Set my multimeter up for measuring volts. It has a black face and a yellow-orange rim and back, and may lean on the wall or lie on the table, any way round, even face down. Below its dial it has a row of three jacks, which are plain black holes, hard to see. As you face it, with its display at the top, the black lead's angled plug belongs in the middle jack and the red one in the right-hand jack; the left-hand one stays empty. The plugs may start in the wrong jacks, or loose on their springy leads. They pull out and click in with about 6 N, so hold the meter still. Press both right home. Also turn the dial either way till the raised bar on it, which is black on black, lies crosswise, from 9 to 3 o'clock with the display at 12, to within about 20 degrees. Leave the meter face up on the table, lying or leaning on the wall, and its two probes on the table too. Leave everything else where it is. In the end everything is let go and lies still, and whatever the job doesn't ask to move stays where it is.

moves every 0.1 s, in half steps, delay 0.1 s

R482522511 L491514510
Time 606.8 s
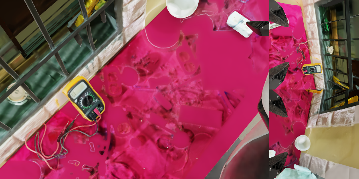C570 R573689374428558538546500589092e666649279 L459692248456559568584499555092e563652168

R464542522 L480530522
R452552524e509522568 L477538531e449508478
R445544504499486501492e519506574 L482542543e442508480
R440540483497474500492 L486548552
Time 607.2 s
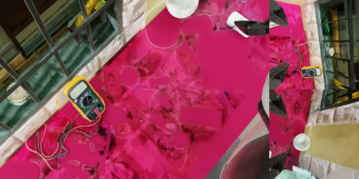C570 R567696378427558537545499589092e666652288 L455697252455558568583499556092e556654167

R464524486499482499493 L493530537
R465514476500478500487 L504520544499496499500
R454514461500470500490 L508522556494492497500e461530513
R466512472500478500492 L513510555e462516503
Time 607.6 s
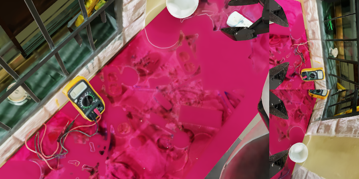C570 R559700374423558527533500594083e668653297 L453703258454560565582500557092e550658167

R466512472500478500487 L514510553497500500500
R456516463500470500490 L514518559496494502500
R466512472500478500492 L515508554
R466512475500478500487 L515508554500498497500
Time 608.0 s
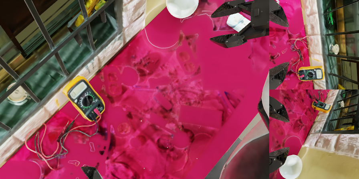C570 R550703367419558510513500599068e669653308 L456707270452562562580501560092e543665171

R456514463500468500489 L514518559496492499500e468540541
R465510473501478499492 L514506553e473526527
R466512475501478499487 L518514551500500497500
R456514463500470500490 L513520557496494499500
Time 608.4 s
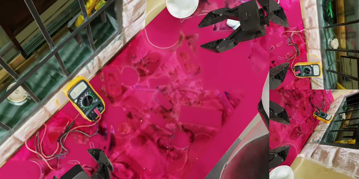C570 R543705361418558496496500600056e667653318 L458709280450563559577502563092e539671178

R466510475500478500492 L514512550
R465512473500478500487 L515510554500498497500
R456516463500468500489 L513520557496494499500e477532558
R468510473500476500492 L515512552e476520538
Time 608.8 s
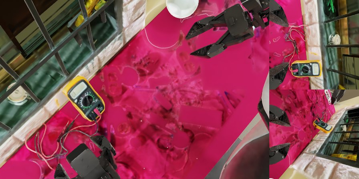C570 R535708354420558481477501597043e663655329 L460712289448565555574504567092e536677188

R465510476503478500488 L515512552497496497500
R454514464503470500490 L511518559496492499500
R465508473500478500492 L515510554e482516541
R463510475500478500487 L517514550499498499500e478512537
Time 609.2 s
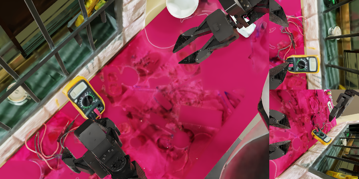C570 R527710347425558467460500592031e655657339 L462715299446567552572504570092e534682199

R456514463500470500489 L510518555494494500500
R466508475501478501492 L514512550
R466506480501480501488 L517510547500498497500e481508536
R465512473500476500490 L509514543496494499500e476506535
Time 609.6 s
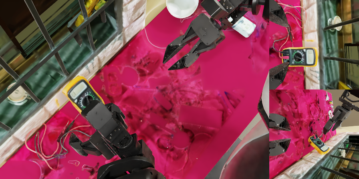C570 R521712342431558456446500584019e646660345 L465718308445568548569505572092e532684207

R462508471500478500492 L511516548
R477504484500488500500 L507508531
R481504488500490500489 L508506524500498500500
R482506487500488500490 L504506522e478502515
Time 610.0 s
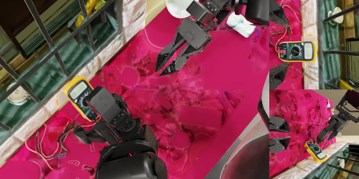C570 R516714337438558447435500576008e638663348 L466721314444569546568506573092e529685212

R481504485501488501495 L508506526499498499500e468500514
R484504491501492501500 L502506518
R488504492500494500500 L502504518
R490502493500494500500 L504504514500498500500
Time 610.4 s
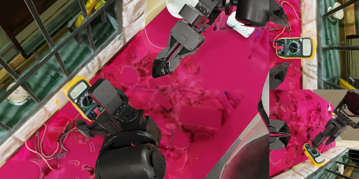C570 R513714335441558443430500572000e633665350 L467722319444570544567506574092e525685215

R490502493500494500500 L502502513e470498503
R490502493500494500500 L505502513e463496499
R491504492500494500500 L498504509496500502500
R491502495 L500504508
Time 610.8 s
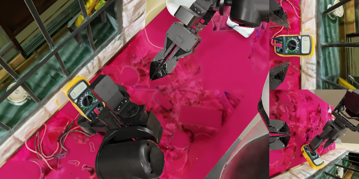C570 R511715333444558441428500569000e630666350 L467722321443570544565506575092e522685215

R496502496 L502502507e483498501
L503502503e483498495
hold
hold
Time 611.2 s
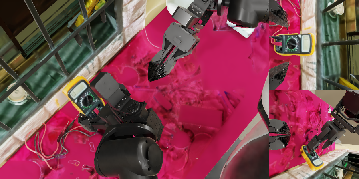C570 R510715333444558440427500568000e629666350 L468723322443570543565507575092e519685216

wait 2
L482520514
L465540527501500501500
L471532517
L483524509e467494500
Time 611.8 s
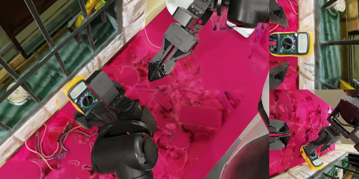C570 R510715333444558440427500568000e629666350 L464727325443570543565507575092e516684218

L485520513e465492500
L485516505499500501460
L496506502500500500460
L501500501500500500463
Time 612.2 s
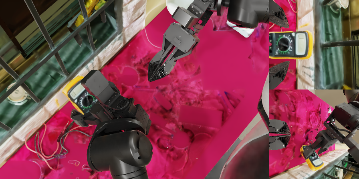C570 R510715333444558440427500568000e629666350 L461730327443570543565507576081e512683218

L500500500500500500479
L500500500500500500478
L500500500500500500478
L511490491499502499490
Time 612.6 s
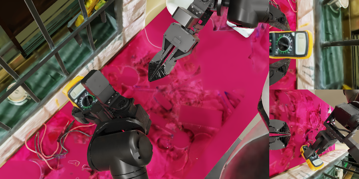C570 R510715333444558440427500568000e629666350 L461730327443570543565507576073e512683218

L520480483
L529488480490508493490
L533502481481516485490
L529506486478518483490e468492530
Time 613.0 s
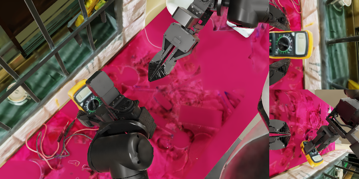C570 R510715333444558440427500568000e629666350 L467730323449575541570509571073e512683218

L522502488477516484490e462490536
L522508485475518486490
L523508486477518484490
L529508489478518483490
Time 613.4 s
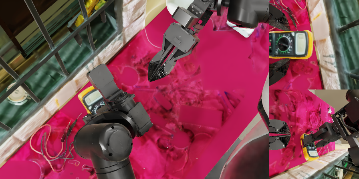C570 R510715333444558440427500568000e629666350 L473732319462586533579511561073e507682224

L529510489478518483490e459482539
L529512489477518484490e400456512
L525516482474520487490
L520518475471522490490
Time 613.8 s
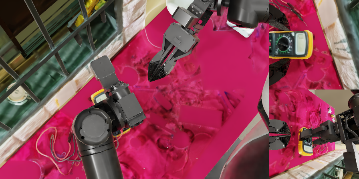C570 R510715333444558440427500568000e629666350 L483735317481596522588507546073e496677231

L526516477472520486490e424440536
L522512482475518488490
L518512486480516490490
L518510489484514491490
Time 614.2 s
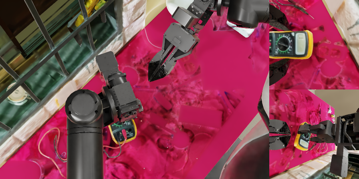C570 R510715333444558440427500568000e629666350 L488738312493600506594505533073e482666237

L511504497491508495490e476470521
L508502500494506497490e473468518
L504502496493508499490
L508504494493508496490
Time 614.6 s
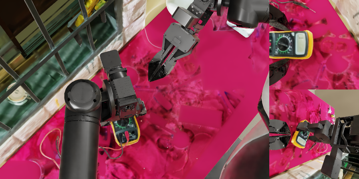C570 R510715333444558440427500568000e629666350 L491739311497600499596503527073e478661242

L511502497491506495490
L513500498494506495490e481470524
L511502499494506495490e479464524
L501502496493506499490
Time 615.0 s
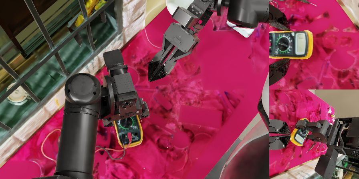C570 R510715333444558440427500568000e629666350 L494740310502600494597500523073e476658246

hold
L506498503
L504496504
L503498503
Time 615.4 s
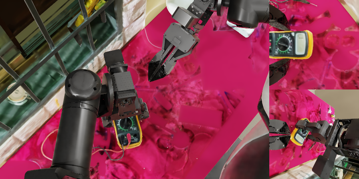C570 R510715333444558440427500568000e629666350 L493741309502600491598500522073e475655248

hold
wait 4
R500500500500498500505 L500506500501500499505
L500514500
L500518500
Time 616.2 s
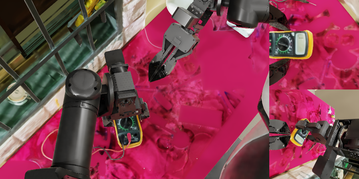C570 R510715332445558440426500568000e629666350 L494741309502600491598500521073e475655248

L501520499501500501500e490486502
L501512499501500501520e486484501
L493504496500502503520
L493502496500500500517
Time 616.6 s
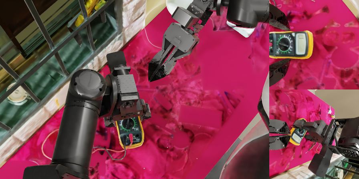C570 R510715333445558440426500568000e629666350 L495744310502600493598499521080e474654249

L496502496500498500508
L494502497
L496502499
hold
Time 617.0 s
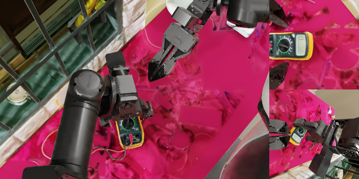C570 R510715333445558440426500567000e629666350 L494744310502600493598499521093e474654248

hold
L498472496
L501442493
L499448499
R484516482 L498474493509504502495e471470479
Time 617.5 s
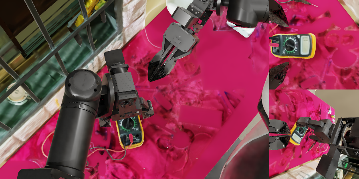C570 R510715333445558440426500567000e629666350 L494739309503600492598499522093e472652247

R466530463 L499488486514506502495e470476459
R458536451 L498486479513506504490
R460536455 L502488480513504501490
R463534461 L505490483513504501490
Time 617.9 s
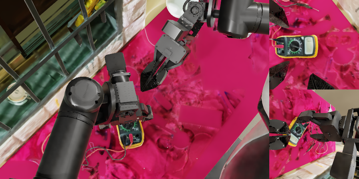C570 R504721326445558440426500567000e623670347 L494734306501600501598499519086e467649239

R469528466 L503492484513504501490
R475522472 L506494487510504501490
R485512484 L505496491506502500490e491490481
R494504495 L505492488508502500490e490490467
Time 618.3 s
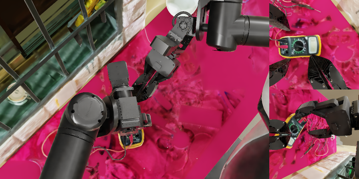C570 R498726319445558439426500567000e618674344 L495733304500600509599498516074e465649230

L499490483514504502490
L503490479513504501490
L505494486508502500490
L504494493507502501490
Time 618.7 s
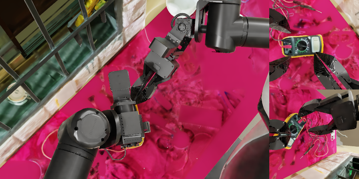C570 R498727319445558439426500567000e617674344 L495731301500599516599498514063e464648224

L502494491507502501490
L504494490508502500490
L502494489508502500490
L504494490506502500490
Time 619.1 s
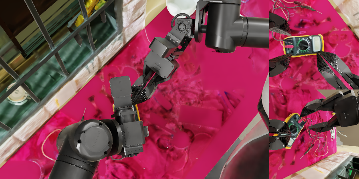C570 R498727319445558439426500567000e617674344 L495730299499598522599498512050e464647218

L504494490506502500490
L501498496506500500490
L500500497503500500490
L503500500500500500490
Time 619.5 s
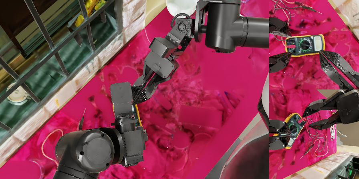C570 R498727319445558439426500567000e617674344 L495729298500597525599497511040e464647214

L503498500500500500490
L503498500500500500490
L503500500500500500490
L501500501500500500490
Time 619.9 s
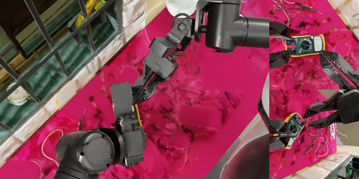C570 R498727319445558439426500567000e617674344 L495729298499597525599498511026e464647213

L501500501500500500490
L500500500500500500493
hold
hold
